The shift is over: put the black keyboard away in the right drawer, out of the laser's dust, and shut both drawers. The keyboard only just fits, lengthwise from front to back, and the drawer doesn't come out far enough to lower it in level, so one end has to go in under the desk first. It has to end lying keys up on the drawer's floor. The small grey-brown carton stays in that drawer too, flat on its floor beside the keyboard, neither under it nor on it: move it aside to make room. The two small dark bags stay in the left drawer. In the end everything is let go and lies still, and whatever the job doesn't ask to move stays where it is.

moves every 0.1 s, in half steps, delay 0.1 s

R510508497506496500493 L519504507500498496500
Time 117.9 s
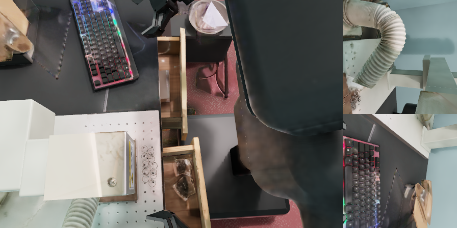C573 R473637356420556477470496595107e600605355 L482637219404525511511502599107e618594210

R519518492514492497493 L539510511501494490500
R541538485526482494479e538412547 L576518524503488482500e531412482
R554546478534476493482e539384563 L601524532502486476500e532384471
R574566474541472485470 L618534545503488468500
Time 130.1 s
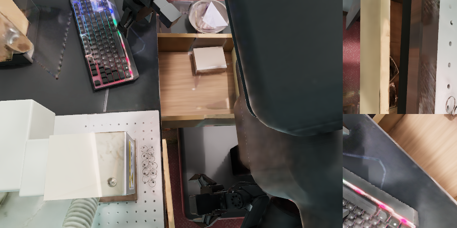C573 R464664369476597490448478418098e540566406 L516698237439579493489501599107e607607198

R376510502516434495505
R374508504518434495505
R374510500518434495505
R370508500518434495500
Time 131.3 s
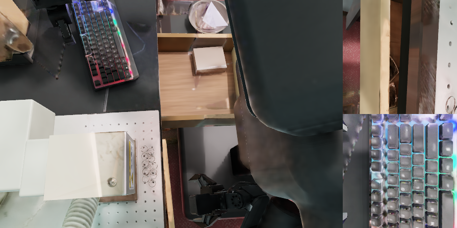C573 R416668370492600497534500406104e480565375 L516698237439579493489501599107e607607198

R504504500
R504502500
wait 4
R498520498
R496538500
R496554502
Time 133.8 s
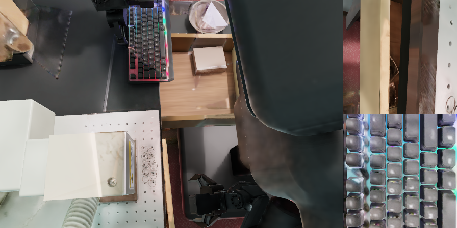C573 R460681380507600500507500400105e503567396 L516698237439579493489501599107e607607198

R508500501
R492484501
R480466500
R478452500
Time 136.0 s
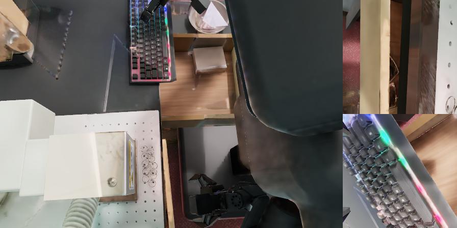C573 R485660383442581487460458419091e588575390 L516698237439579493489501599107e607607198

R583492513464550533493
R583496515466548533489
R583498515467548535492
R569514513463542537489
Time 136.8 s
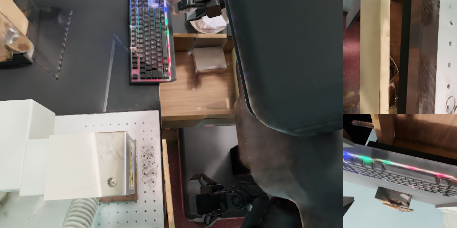C573 R508664386403524496477405481070e609585359 L516698237439579493489501599107e607607198

R502558496469512541500e452582522
R500542498478508530500e458554529
R502536496485504517500
R500518498493502509500
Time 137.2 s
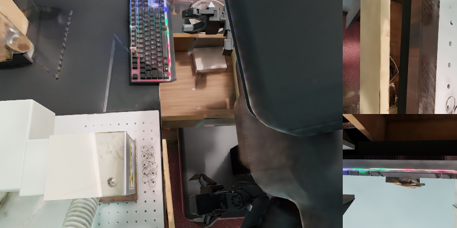C573 R508672385400501501499400499066e602598362 L516698237439579493489501599107e607607198

R498508500
hold
hold
hold
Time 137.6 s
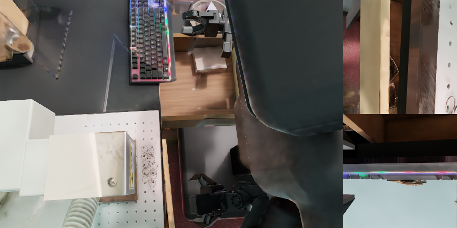C573 R508673385400500501500400499066e600601362 L516698237439579493489501599107e607607198

hold
R484500499
R466500499
R444498498500500500494
R434498499500500500494e476514522
R434494499500500502491e474514526
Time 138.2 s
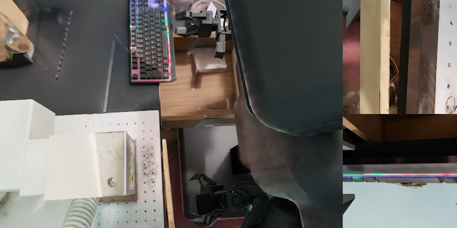C573 R499673385400501501499400500062e598603363 L516698237439579493489501599107e607607198

R441498495500498502494
R456498497500498502489
R468498501500500500492
R484500503500502500460
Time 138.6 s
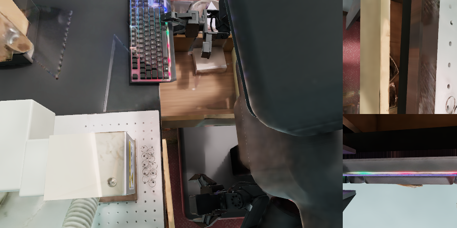C573 R490673384400500500500400500050e594606366 L516698237439579493489501599107e607607198

R494498500500500500460
R500500502500500500461
R500500502500500500468
R500500502500500500468
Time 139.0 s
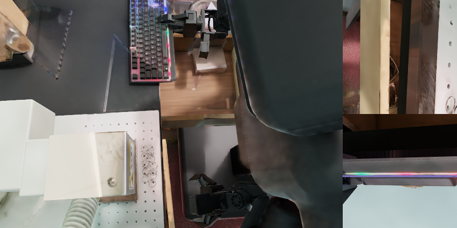C573 R489673384400500500500400500033e594606366 L516698237439579493489501599107e607607198

R500500502500502500468
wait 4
R502480502
R502458502500498500490
R520438498500490500490
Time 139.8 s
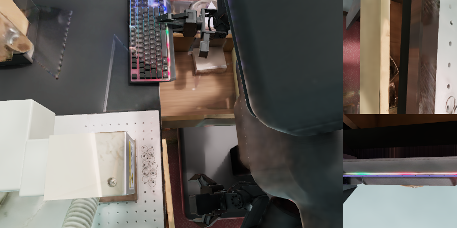C573 R489670385400501501499400500031e596603367 L516698237439579493489501599107e607607198

R532424493498484502469
R567440489496474500469
R597462484496464498469
R615482485496460494490
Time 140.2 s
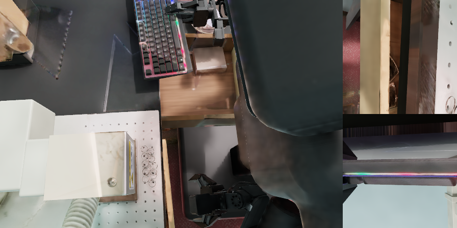C573 R502659382401501483499400503031e599590373 L516698237439579493489501599107e607607198

R615482485494460496490
R613484479494456494490e476442554
R610486475493454492490e470450553
R605494464491452491490
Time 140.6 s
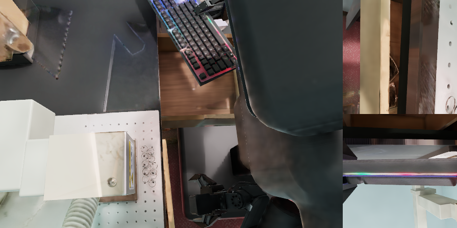C573 R526656378412502453494400506031e596579383 L516698237439579493489501599107e607607198

R601498454489450489490
R588502449489448487490
R580504448489448487490
R560514445491448487490
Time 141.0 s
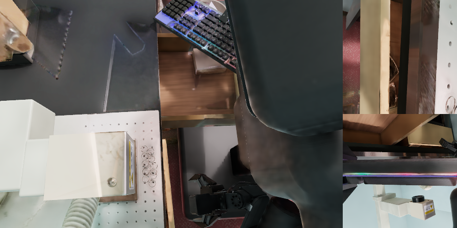C573 R545657368436505424483402507031e589575391 L516698237439579493489501599107e607607198

R544524444493448485490
R518538444493448483490
R499548442493448483490
R473558442497450484490e406558529
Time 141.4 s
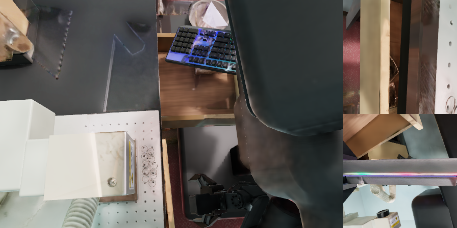C573 R551665356469509405468405501031e576580397 L516698237439579493489501599107e607607198

R459564441499452484490e403572518
R437560445499462486490
R418558448499472490490
R423542460500482496490
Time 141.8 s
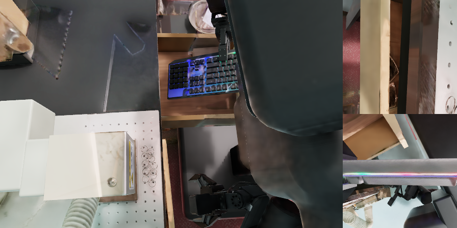C573 R542679346498512401458410490031e561594398 L516698237439579493489501599107e607607198

R439528469500488498490
R471512484
R487500493
hold
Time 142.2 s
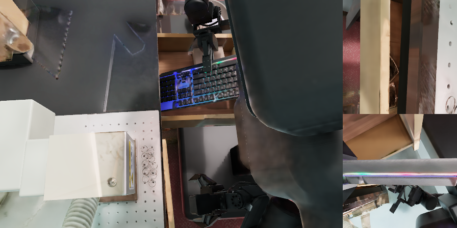C573 R534683342503513401458410487031e555602395 L516698237439579493489501599107e607607198

hold
hold
hold
hold
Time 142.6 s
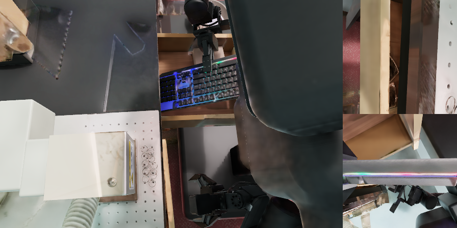C573 R534682342503512401458410488031e555603395 L516698237439579493489501599107e607607198

hold
R482508495502500502490
R465516491502500504490
R445526486504502506490
R436530483507502508490
R432526483505500510490
